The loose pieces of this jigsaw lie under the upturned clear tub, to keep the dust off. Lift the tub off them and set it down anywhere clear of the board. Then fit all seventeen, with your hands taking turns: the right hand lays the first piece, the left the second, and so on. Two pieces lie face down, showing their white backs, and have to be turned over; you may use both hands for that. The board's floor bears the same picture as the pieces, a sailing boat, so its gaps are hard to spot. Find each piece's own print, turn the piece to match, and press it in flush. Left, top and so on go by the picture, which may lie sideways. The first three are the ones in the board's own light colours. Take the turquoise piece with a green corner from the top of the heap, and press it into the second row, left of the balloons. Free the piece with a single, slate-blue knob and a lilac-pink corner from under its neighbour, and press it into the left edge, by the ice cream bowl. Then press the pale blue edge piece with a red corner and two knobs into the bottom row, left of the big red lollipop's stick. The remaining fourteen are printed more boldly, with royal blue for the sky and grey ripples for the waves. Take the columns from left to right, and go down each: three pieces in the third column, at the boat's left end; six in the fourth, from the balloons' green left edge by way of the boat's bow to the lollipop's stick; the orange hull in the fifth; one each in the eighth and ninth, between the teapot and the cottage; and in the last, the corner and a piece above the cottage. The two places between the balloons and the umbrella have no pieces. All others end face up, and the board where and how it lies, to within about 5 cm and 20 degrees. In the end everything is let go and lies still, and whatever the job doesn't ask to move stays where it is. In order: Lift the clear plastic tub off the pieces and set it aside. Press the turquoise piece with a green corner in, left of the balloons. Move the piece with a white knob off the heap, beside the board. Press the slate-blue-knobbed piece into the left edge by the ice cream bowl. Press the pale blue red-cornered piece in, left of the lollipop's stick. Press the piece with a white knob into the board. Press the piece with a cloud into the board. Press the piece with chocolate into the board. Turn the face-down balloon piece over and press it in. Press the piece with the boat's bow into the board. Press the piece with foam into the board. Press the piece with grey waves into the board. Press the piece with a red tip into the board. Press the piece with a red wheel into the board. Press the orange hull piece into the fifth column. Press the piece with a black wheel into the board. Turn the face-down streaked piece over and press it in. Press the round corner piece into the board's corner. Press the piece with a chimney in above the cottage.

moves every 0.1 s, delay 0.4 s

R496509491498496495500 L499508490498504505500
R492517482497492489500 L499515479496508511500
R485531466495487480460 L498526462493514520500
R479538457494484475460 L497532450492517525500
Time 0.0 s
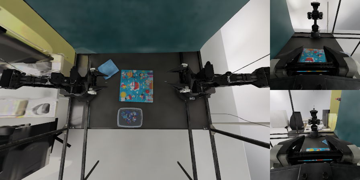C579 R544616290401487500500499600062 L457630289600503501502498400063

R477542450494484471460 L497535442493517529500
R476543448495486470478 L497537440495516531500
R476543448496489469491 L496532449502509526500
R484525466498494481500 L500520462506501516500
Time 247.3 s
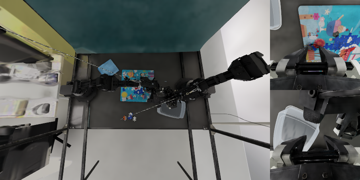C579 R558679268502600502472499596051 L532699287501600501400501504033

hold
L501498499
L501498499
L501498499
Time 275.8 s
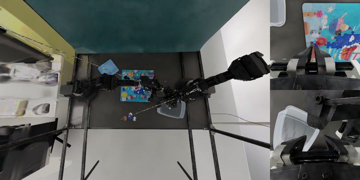C579 R558679268501600502472499596051 L534698288504600500400504503004

L499504493
L499502496
hold
L500500500
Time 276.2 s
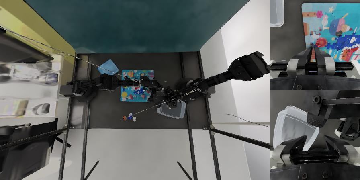C579 R558679268501600502472499596051 L534699288504600500400504503004

L500499501
hold
L500499501
L500499501
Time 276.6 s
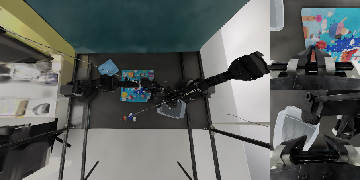C579 R558679268501600502472499596051 L534700286503600500400503503004

L499495505
L498491508
L499492507
L500492507
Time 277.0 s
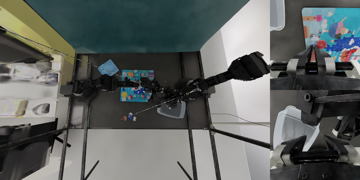C579 R558679268501600502472499596051 L534699286503600500400503503004

L500494506500500499540
L501496506500500498540
L501496506500500499527
L500494507500500499507
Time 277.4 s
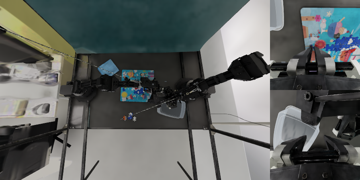C579 R558679268501600502472499596051 L533699286501600500400501503004

L500493507
L500493507
L500492507
L500492507
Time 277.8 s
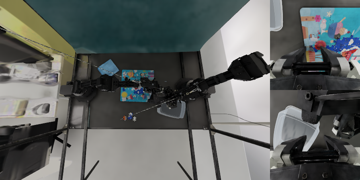C579 R558679268501600502472499596051 L533700286501600500400501503043

L500492506
L500495504
L500498501
hold
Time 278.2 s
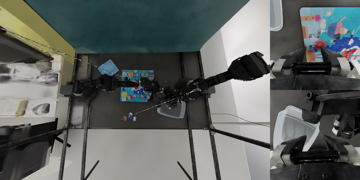C579 R558679268501600502472499596051 L533699287502600500400502504043

hold
hold
L501499500
L501498501
